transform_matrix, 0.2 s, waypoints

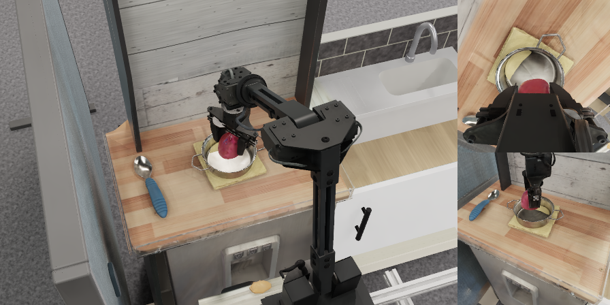R 317 34 74, 1 1 -100, -80 -59 -1, 39. Camera -283 225 897, 56 -18 -81, -30 -96 0
matrix: 0.594 -0.805 0.008 0.317 -0.805 -0.593 0.010 0.034 -0.003 -0.012 -1.000 0.074; gripper: 0.039

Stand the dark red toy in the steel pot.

matrix: 0.594 -0.805 -0.002 0.318 -0.805 -0.594 0.006 0.037 -0.006 -0.002 -1.000 0.053; gripper: 0.028
